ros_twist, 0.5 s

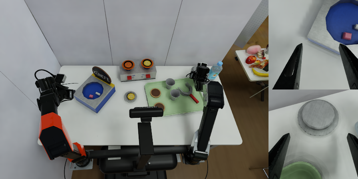R 536 -442 46, 81 -29 -51, -34 -94 0, 82. L 302 386 192, 69 -10 -71, -13 -99 1, 53. Camera -169 40 955, 53 -2 -85, -1 -100 1

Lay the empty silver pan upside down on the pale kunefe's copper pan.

right_twist: {linear: {x: 0.048, y: -0.018, z: -0.023}, angular: {x: 0.00, y: 0.00, z: 0.01}}
right_gripper: {position: 0.081}
left_twist: {linear: {x: 0.000, y: 0.002, z: -0.002}, angular: {x: 0.00, y: 0.01, z: 0.00}}
left_gripper: {position: 0.054}
